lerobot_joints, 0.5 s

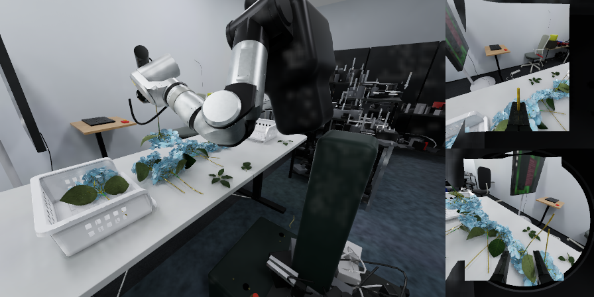R joints -1 -26 6 -121 -56 31 -138, 388 -132 259, 77 57 -28, 63 -74 22, 38. L joints 1 35 33 -128 78 53 118, 390 318 380, 85 -41 -33, -43 -90 1, 1. Camera -301 685 451, 62 -70 -37, -75 -66 0
{"right_j1.pos": -1.5, "right_j2.pos": -25.8, "right_j3.pos": 5.9, "right_j4.pos": -121.2, "right_j5.pos": -56.3, "right_j6.pos": 31.2, "right_j7.pos": -138.2, "right_grip.pos": 44, "left_j1.pos": 0.7, "left_j2.pos": 35.0, "left_j3.pos": 32.9, "left_j4.pos": -127.8, "left_j5.pos": 78.0, "left_j6.pos": 53.3, "left_j7.pos": 117.8, "left_grip.pos": 1}

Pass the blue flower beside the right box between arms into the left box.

{"right_j1.pos": -6.6, "right_j2.pos": -15.0, "right_j3.pos": 1.8, "right_j4.pos": -109.5, "right_j5.pos": -35.1, "right_j6.pos": 28.1, "right_j7.pos": -132.4, "right_grip.pos": 45, "left_j1.pos": 4.1, "left_j2.pos": 28.7, "left_j3.pos": 43.5, "left_j4.pos": -121.2, "left_j5.pos": 70.6, "left_j6.pos": 46.4, "left_j7.pos": 116.1, "left_grip.pos": 0}
